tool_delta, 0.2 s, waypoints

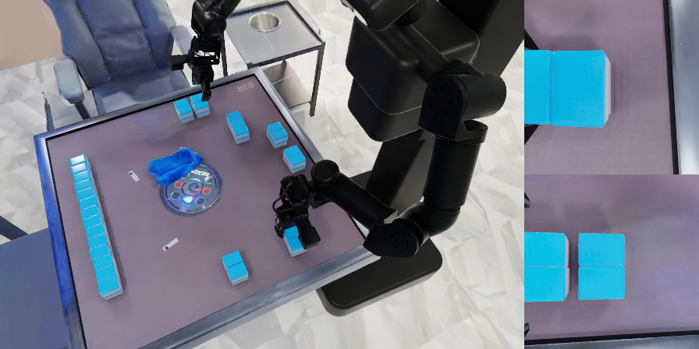R -235 1026 1089, -22 97 -10, -43 0 90, 92. L 82 1088 549, 0 100 0, -93 0 -37, 51. Camera 1116, 0 82 57, 100 0 0

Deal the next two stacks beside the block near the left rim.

R519501448500501501499 L501503497499501501493
